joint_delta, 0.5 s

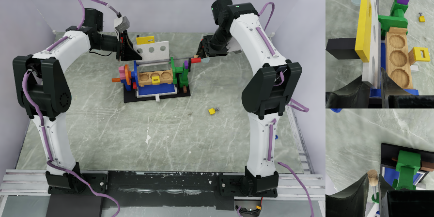R joints 13 139 134 -73 -3 94, 502 -151 119, 22 11 -97, -96 -14 -23, 14. L joints -6 131 106 -33 72 42, 478 99 144, 7 -96 -26, -96 -13 24, 13. Camera 1 -1 720, 39 1 -92, 1 -100 0

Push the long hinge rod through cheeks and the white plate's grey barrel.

R529510526483521531486 L508496500486514500499
